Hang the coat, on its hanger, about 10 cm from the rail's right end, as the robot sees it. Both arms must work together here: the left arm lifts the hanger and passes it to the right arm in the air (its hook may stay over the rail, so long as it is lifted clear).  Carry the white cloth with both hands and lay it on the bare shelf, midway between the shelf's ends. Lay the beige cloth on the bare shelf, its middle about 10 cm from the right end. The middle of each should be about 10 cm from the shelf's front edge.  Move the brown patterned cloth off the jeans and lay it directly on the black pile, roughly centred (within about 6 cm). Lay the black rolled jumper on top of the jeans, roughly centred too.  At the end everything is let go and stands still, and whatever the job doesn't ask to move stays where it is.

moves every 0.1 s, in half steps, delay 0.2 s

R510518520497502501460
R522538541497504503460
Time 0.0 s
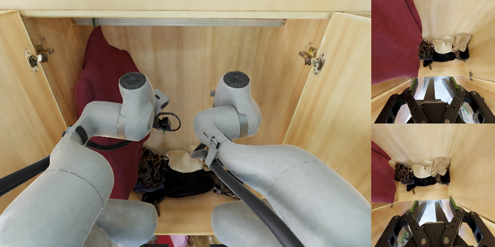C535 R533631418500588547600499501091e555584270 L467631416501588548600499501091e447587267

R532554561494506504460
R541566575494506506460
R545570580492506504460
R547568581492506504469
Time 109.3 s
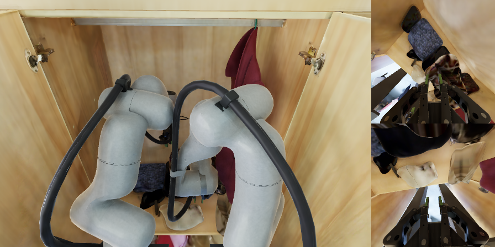C535 R517730402502600504599498489032e528566354 L473707480493600499563505578030e464580381

L369618553501546517500e516580573
L350632553501554522500e519594578
L336636551498562525500e518604580
L329632547495566528500e517612575
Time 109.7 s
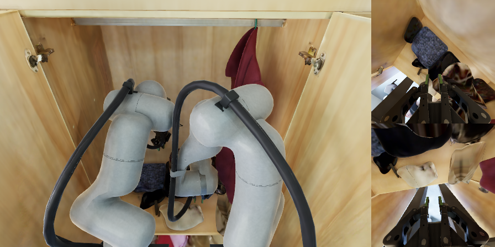C535 R517730402502600504599498489032e528566354 L455721484484599499576513564030e465588388

L326622541492568531500e517616571
L329610538492568531500e515618564
L339596533489568532500e511614554
L353582529488564530500e510606546
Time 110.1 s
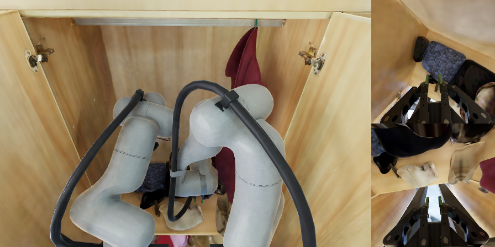C535 R517730402502600504599498489032e528566354 L429739487470595501589528537030e467602397

L376564524489556528500e510594535
L402548522491546522500e508578526
L432530520495534515500e509556518
L460516518499522510500e508536509
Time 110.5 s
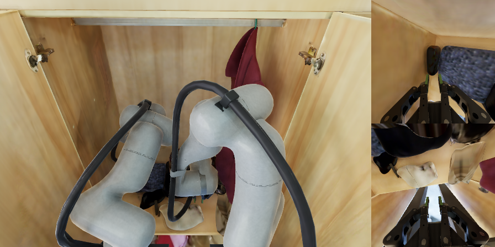C535 R517730402502600504599498489032e528566354 L408750488457590503590543507030e467614403

L480506516501514504500
L489502513503508503500
L492500510504506501500
L492500506502506501500
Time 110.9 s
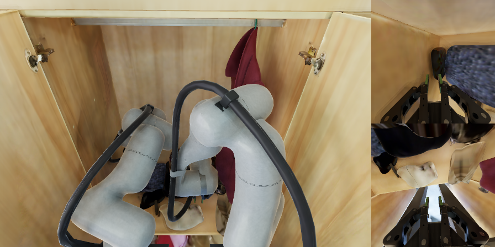C535 R517730402502600504599498489032e528566354 L406751490455589505589545502030e467618405

L492502506
L492502504
L495502503
hold
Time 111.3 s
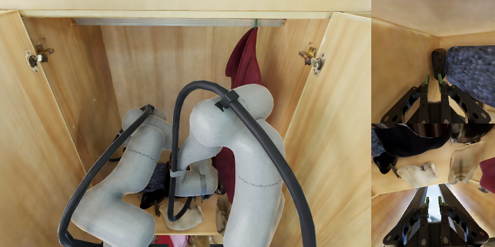C535 R517730402502600504599498490032e528566354 L405751490455589506589546500030e468619405

hold
hold
hold
hold
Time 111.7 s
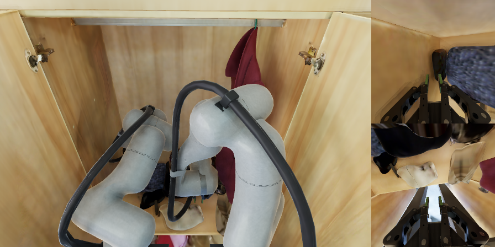C535 R517730402502600504599498490032e528566354 L405752491455589507589545500030e468619405

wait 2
L494516500502500501514
L487534502504500501514
L481550506504500501512
L476560509506500502500
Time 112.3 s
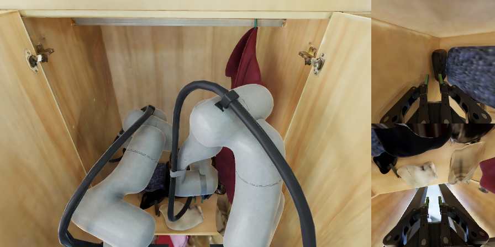C535 R517730402502600504599498490032e528566354 L404752491455589507589546499041e468621405

L474564515
L477566518506500502500
L484564518
L488564517
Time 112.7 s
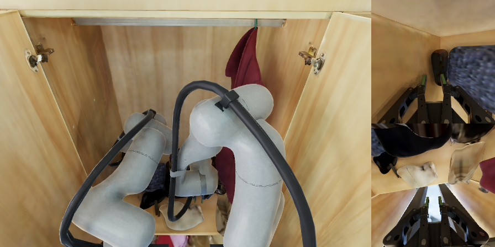C535 R517730402502600504599498490032e528566354 L401761491453588509588547498044e467628407

L489562513
L488562511505496497500
L489558509503496497500
L489554509503496497500
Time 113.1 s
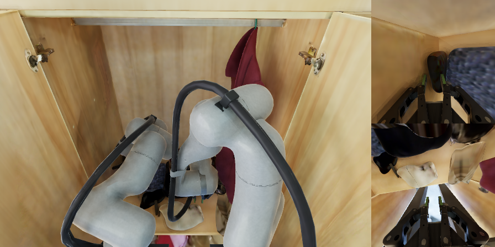C535 R517730402502600504599498490032e528566354 L401767491452587510588548498044e467634408

L489548507503496497500
L489536507503496497500
L488532504503494497500
L488528504503494497500
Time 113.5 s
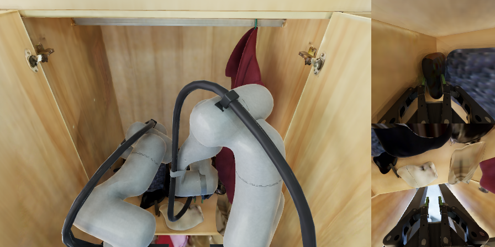C535 R517730402502600504599498490032e528566354 L401773492452587510587548497044e466639408

L488530504503494497500
L489532503503494497500
L489536503503494497500
L487534500501494496500
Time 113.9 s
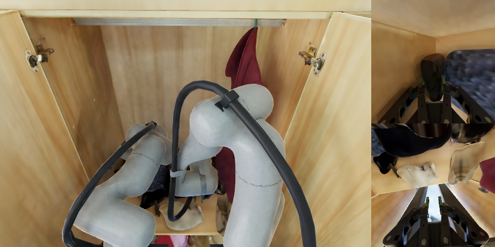C535 R517730402502600504599498490032e528566354 L401774492452587511587548498044e465641408

L487532500501494496500
L487532500501494496500
L488530498501494496500
L488530498501494496500
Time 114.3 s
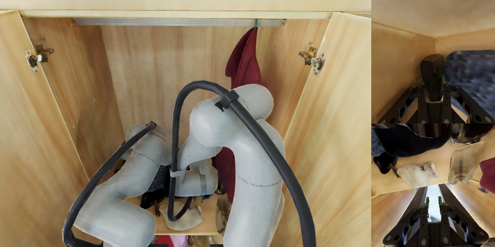C535 R517730402502600504599498490032e528566354 L401775493452587511587548498044e465641408

L488530498501494496500
L488530498501494496500
L488528498501494496500
L488528498501494496460
L488528498501494496460
L488528498501494496460
L487528496501496496465
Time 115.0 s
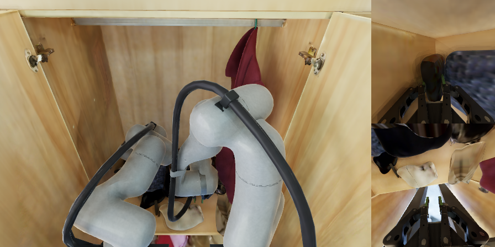C535 R517730402502600504599498490032e528566354 L401775493452587511588548498034e465641408

L487526496501496496468
L487526496501494496469
L487526496501494496469
L487526496501496496490
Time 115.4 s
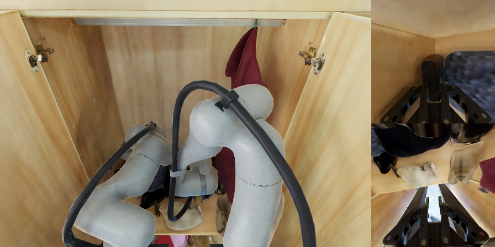C535 R517730402502600504599498490032e528566354 L401775493452587511588548498031e465641408

L487526496
L487526496
L487526496
L487526496
L487526496
L487526496
L487526496
L487526496
L485526495
L485526495
L485526495
L485526495
L491496495499494496490
L497464495500494494490
L502434494499494491490
L506406494499494491490
L513386487497494491490
L519376481493496489490
L547382467490496486490
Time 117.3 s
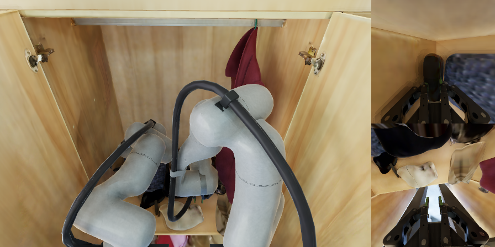C535 R517730402502600504599498490032e528566354 L402768496454588513589547500029e465635408

L573392457489496482490
L597422450489496477490
L613452445487496475490
L616472443488496473490
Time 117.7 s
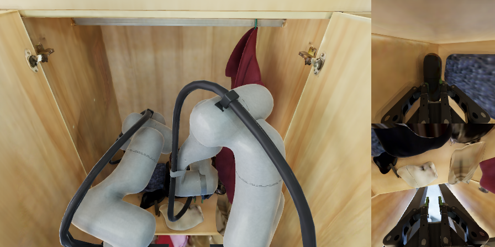C535 R517730402502600504599498490032e528566354 L408753496458590512591542501028e466622406

L588482451490498480490
L584490456490498480490
L585496459490496478490
L584498463490496478490
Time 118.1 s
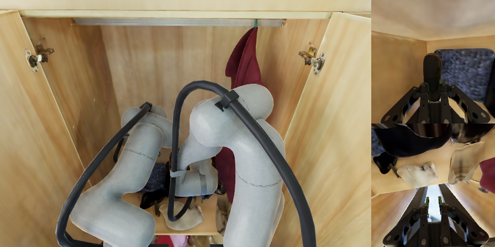C535 R517730402502600504599498490032e528566354 L421752491467594509594533500028e468615403

L570510468493498483490
L551520475494498487490
L540528480494498492490
L537536483496498492490
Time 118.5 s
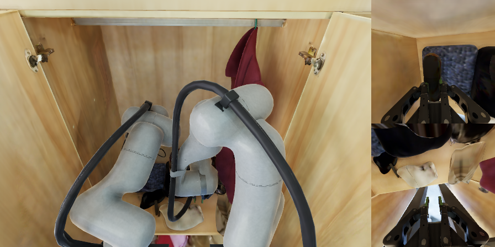C535 R517730402502600504599498489032e528566354 L432755488473596507596527500028e469613403

L542540487496498494490
L548544489496498494490
L541542490497496497490
L539544492
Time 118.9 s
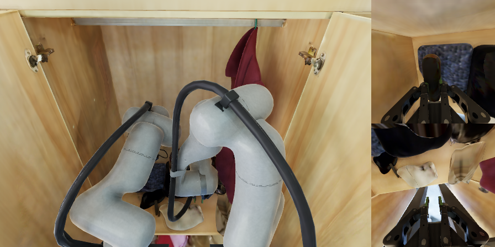C535 R517730402502600504599498489032e528566354 L436757487475597507597525499028e470614403

L532542494
L527540496
L518532497
L515526499
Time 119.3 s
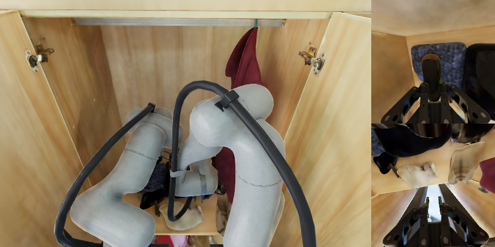C535 R517730402502600504599498489032e528566354 L441761486475597506597525498028e472616403

L515522501
L517522499
L519522500
L521522501
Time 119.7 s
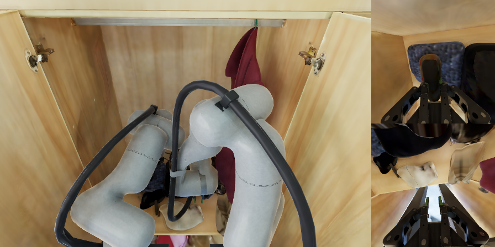C535 R517730402502600504599498489032e528566354 L443763486475597506597525498028e473618403

L519518500
L516516501
L514512503
L512510502
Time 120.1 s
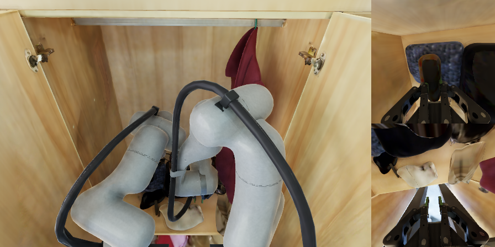C535 R517730402502600504599498489032e528566354 L444764486474596506597526498028e474619403

L510508501
L510508501
L510506501
L508506501
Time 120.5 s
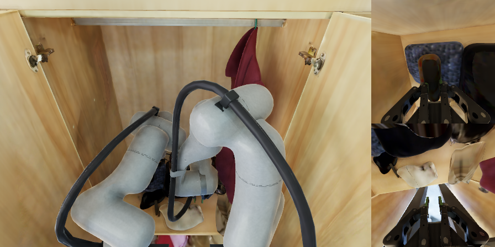C535 R517730402502600504599498489032e528566354 L444765486474596506597526499028e474620403

L508506501
L506506500
L505506497
L503504497
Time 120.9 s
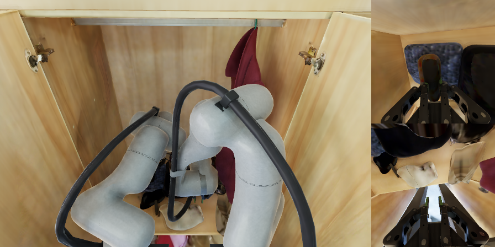C535 R517730402502600504599498489032e528566354 L445765487475597506597525501028e474620403

L501502496
L499502497
L499502496
L499502497498502499522
L499502497498502499522
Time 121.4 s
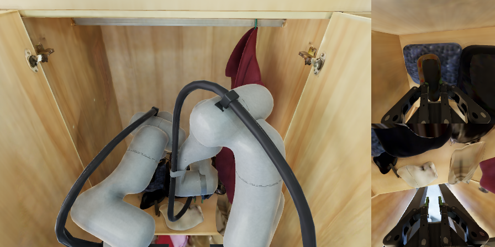C535 R517730402502600504599498489032e528566354 L446765487476597505597524501028e473620403

L499502497498502499522
L492498497499502502515
L485492499499502502506
L485488501
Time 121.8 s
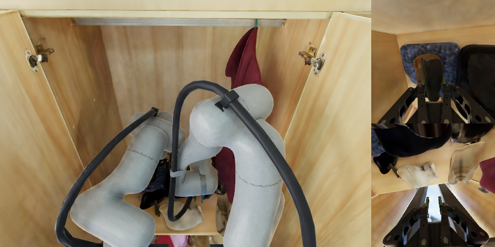C535 R517730402502600504599498489032e528566354 L447767486477597505597523501050e473621404

L487488502
L491488501
L494490500
L499490497
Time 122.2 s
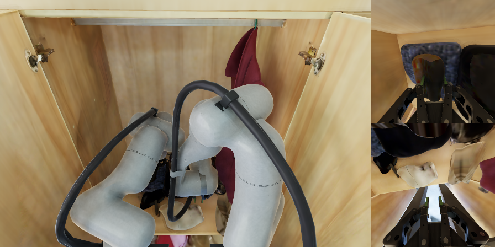C535 R517730402502600504599498489032e528566354 L446767487476597505597523501050e473621404

L499492497
L501492496
L502494494
L502496494
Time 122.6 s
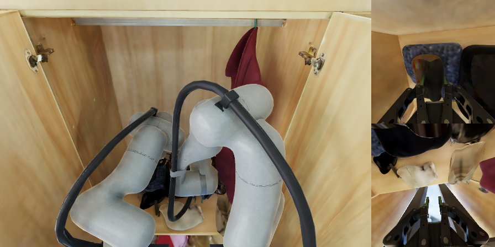C535 R517730402502600504599498489032e528566354 L445766487476597505597524500050e472621404

L505462491
L509426490
L511396478501500496500
L510378463503500491500
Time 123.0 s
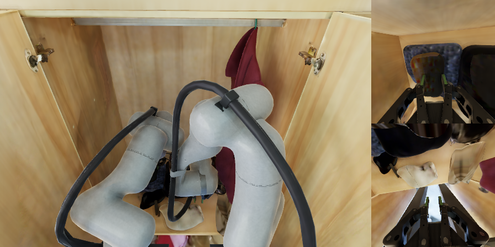C535 R517730402502600504599498489032e528566354 L445763487476597505597524500050e472617402

L502380437506500481500
L494388418509500473500
L488396408513500466500
L489402406517500461500
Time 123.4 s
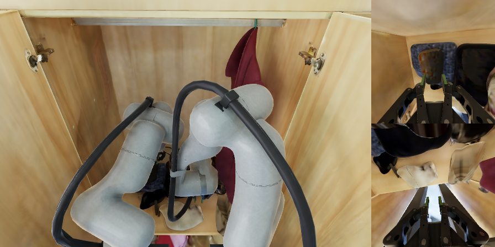C535 R517730402502600504599498489032e528566354 L445747483480598507598520499050e469603397

L495426431514500471500
L499450458513498481500
L508472484509498490500
L515492499508498494500
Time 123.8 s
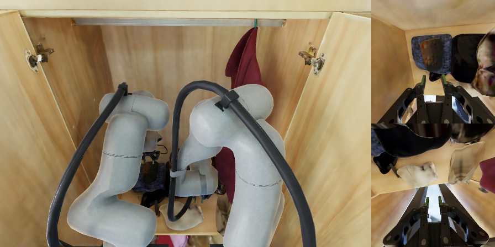C535 R517730402502600504599498489032e528566354 L442735471494599510600506499050e458587389

L515500507508496496500
L508504513508496496500
L503502511507496498500
L499502510
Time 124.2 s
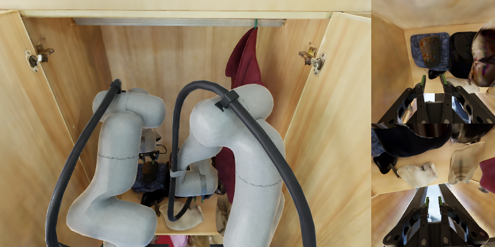C535 R517730402502600504599498489032e528566354 L444734470496599512600504499050e457585387

L497504508
L498504506
L499504504
L499504504
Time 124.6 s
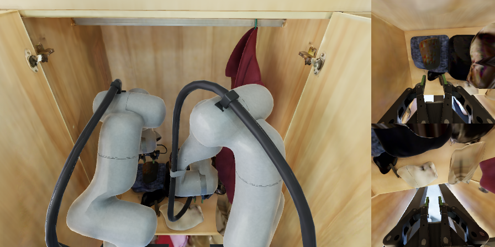C535 R517730402502600504599498489032e528566354 L444733471496599514600504500050e457585387

L499504502
L499504504
L501502504
L501500504
L501500504
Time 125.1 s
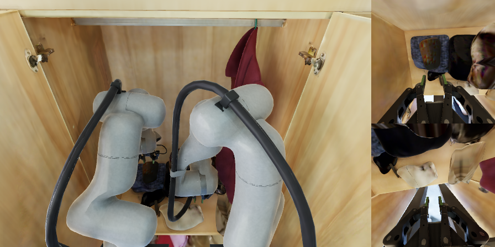C535 R517730402502600504599498489032e528566354 L443734471496599514600504500050e457585388

L501500504
hold
hold
hold
hold
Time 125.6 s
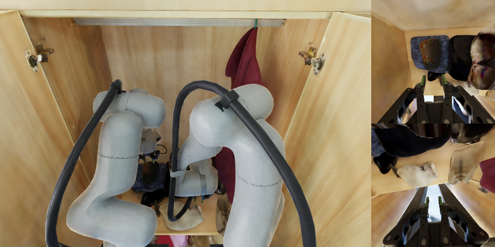C535 R517730402502600504599498489032e528566354 L443734471496599514600504500050e457585388

hold
hold
hold
hold
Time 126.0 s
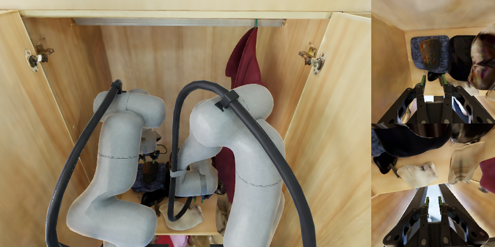C535 R517730402502600504599498489032e528566354 L443734471496599514600504500050e457585388

hold
hold
hold
hold
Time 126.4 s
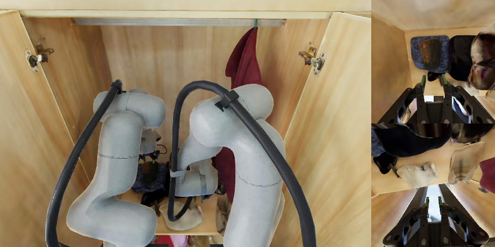C535 R517730402502600504599498489032e528566354 L443734471496599514600504500050e457585388

hold
hold
hold
